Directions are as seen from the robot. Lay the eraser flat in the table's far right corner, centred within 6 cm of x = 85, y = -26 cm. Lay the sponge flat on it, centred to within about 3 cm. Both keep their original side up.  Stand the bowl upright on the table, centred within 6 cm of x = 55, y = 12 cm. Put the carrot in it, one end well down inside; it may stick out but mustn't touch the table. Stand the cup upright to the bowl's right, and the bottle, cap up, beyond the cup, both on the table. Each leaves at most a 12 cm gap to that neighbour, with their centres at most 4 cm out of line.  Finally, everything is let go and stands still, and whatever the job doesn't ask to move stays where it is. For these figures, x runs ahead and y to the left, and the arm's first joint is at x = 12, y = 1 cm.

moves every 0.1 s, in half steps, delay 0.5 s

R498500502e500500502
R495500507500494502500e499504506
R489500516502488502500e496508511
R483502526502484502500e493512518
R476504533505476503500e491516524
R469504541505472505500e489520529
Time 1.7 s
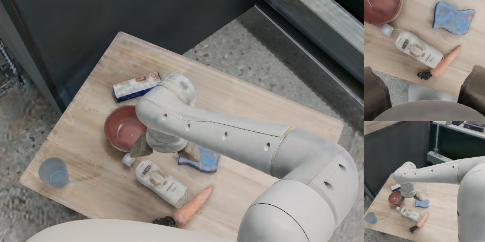C565 R487774349499599488400499506128e538659289

R466504544505470505500e486524533
R463506550507466505500e485528538
R460508555507462505500e482532540
R459510559507458505500e480534543
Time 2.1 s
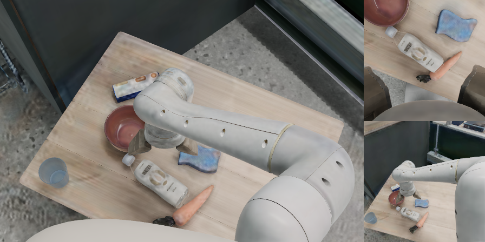C565 R485774353499600490400498495128e537661291

R457512562509456502500e479538545
R458514564509456502500e477540546
R456516566509456504500e477544546
R461518569511454502500e477546546
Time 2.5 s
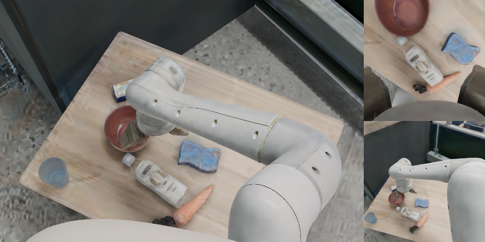C565 R480774362497600495403496474128e535664296

R462520567510454500500e475548546
R462524567510454500500e472550544
R466526566510454500500e472552542
R470528565510456498500e471554540
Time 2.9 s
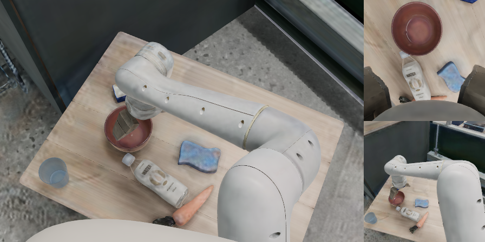C565 R471776378496600501420497441128e530673306

R474530562509458496500e471554538
R477534558507458496500e471554537
R481536557507460496500e472554534
R486536554507462494500e472554532
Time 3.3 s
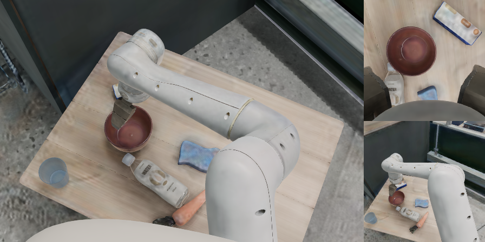C565 R465779393494599509446504416128e526682314

R489538549507464494500e473552528
R493538544507466494500e475550526
R496538540505468493500e476548523
R497536535505472493500e476546521
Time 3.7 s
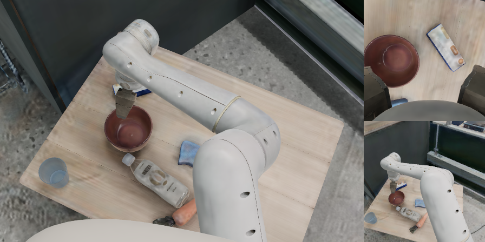C565 R461784407493599514476512404128e520692321

R498536533505474493500e479542517
R501534526503476493500e480538514
R502530522503480493500e484534511
R502526518501484496500e486530509
